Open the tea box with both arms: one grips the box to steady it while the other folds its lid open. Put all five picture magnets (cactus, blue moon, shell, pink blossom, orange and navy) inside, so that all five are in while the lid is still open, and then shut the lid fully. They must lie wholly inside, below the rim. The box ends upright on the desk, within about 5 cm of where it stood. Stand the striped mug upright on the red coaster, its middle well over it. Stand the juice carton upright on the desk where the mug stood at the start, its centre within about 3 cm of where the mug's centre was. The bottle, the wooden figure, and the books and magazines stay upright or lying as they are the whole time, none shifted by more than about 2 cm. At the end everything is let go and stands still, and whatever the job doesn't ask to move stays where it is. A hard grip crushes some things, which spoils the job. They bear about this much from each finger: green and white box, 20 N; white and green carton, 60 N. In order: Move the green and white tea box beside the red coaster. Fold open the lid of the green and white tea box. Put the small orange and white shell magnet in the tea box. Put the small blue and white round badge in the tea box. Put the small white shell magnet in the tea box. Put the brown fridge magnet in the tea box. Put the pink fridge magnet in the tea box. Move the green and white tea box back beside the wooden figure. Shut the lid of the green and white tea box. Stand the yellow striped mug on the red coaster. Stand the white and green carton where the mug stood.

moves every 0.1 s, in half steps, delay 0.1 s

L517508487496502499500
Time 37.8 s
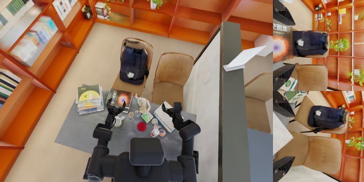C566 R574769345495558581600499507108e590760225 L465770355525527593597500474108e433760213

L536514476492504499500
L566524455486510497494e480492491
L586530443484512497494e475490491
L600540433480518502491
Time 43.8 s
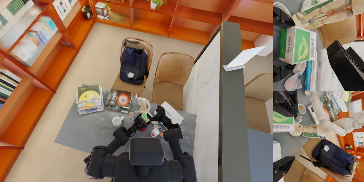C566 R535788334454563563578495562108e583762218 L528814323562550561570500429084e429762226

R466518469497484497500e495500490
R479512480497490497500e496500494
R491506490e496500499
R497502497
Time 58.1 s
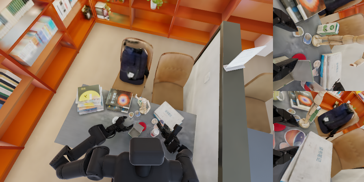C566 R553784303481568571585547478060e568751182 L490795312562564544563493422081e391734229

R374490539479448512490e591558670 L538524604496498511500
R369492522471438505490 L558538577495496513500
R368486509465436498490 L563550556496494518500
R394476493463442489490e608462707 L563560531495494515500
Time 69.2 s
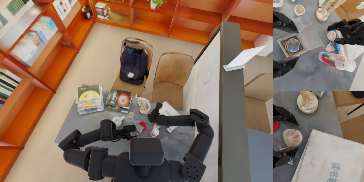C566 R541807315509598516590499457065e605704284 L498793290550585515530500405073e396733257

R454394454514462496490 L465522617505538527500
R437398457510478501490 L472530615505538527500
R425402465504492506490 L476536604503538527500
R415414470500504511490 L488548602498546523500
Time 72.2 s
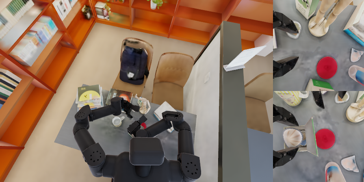C566 R499801285500600500570500428066e571721291 L499815332541590485466500406073e414721291

R503502497500500500508 L500504572487492459500
L497504556490492469500
L499504527493496483500
L496504511498498495500
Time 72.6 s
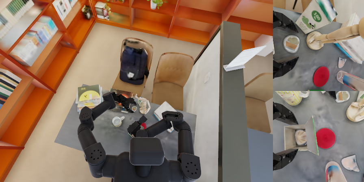C566 R499802285500600500570500428074e571721291 L499815344561577481470500405073e419726291

hold
hold
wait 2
L506506500
L511514500
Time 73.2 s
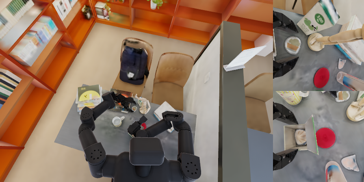C566 R499802285500600500570500428074e572721291 L499816344561577481470500405073e421728291

L512520496
L510522495
L508516496
L506512496
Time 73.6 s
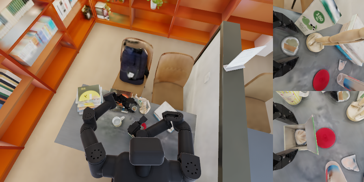C566 R499802285500600500570500428074e572721291 L502819343562576480470500405073e423729291

L498504499499500502478
L494500500499500502478
L494498500500500500482
L494500498500500500491
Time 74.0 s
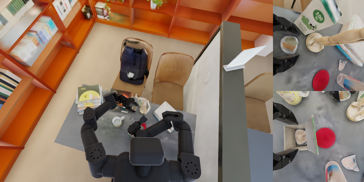C566 R499802285500600500570500428074e572721291 L502819343561576480470500405060e424729291

L498500499500500500491
L501500498500500500491
hold
hold
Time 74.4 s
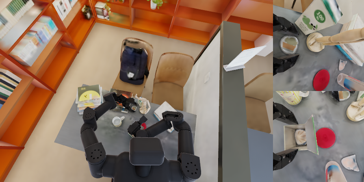C566 R499802285500600500570500428074e572721291 L502819343562576480470500405060e423729291

hold
hold
R494480494 L492478497
R489460488 L487456493
R499442496502496501500 L485440482502496501490
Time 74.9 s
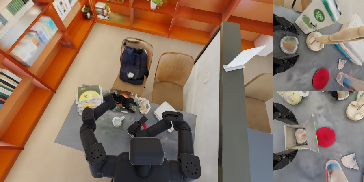C566 R499800284500600500569500428074e572720291 L500817342561576480470499405060e420728290

R516438503504496501500 L487438466502494501490
R550420520509496503500 L485442429502484501490
R575406528512496502500 L484444401503474499490
R591398538514496503500 L480448374500462500490
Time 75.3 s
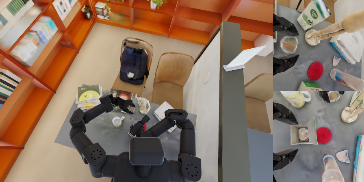C566 R508784285499600504572503431074e580709293 L496804331563577490484501401060e402720280

R594400539516494503500 L477450371499454502490
R602416546516498497500 L483452371501452504490
R606432550513500492500 L490456378501452504490
R600468552510506484505 L511462383497462503490
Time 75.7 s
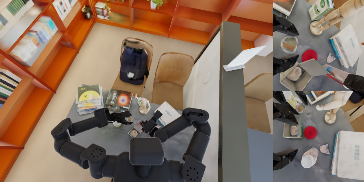C566 R528768293501599513574508433074e599695289 L492795308560579515521502402060e388713265

R593498554509512480505 L524470394496468505490
R587542556504516470500e494460504 L542480409497478503490
R580570556500518464500e459472526 L555488415495486502490e531564515
R571596552494522464500 L543510443495492502490e530562511
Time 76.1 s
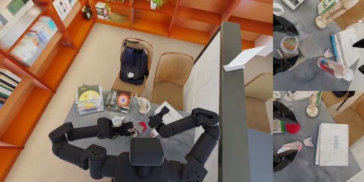C566 R545774303521597515568497426078e604690287 L498792290552582524540501408060e387715262

R566612546490526467500 L532524463498496499490
R547616523489534488500 L511542487
R528608504489538507500 L503548491
R508588482493540527500 L499532497
